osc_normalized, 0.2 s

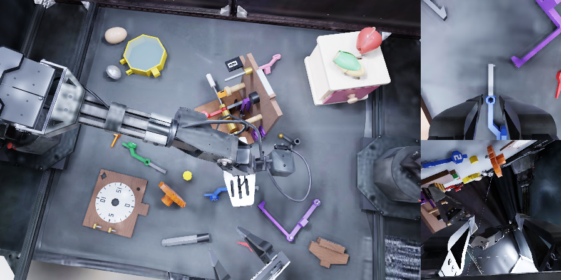R -200 -52 138, 66 72 -21, -64 68 35, 66. L -71 -81 53, -16 -27 -95, -96 -18 22, 18. Camera -128 -18 718, 23 4 -97, 13 -99 -1

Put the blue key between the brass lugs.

[0.000, 0.000, 0.000, 0.000, 0.000, 0.000, -1.00, -0.013, -0.019, -0.086, 0.000, 0.000, 0.000, 0.45]
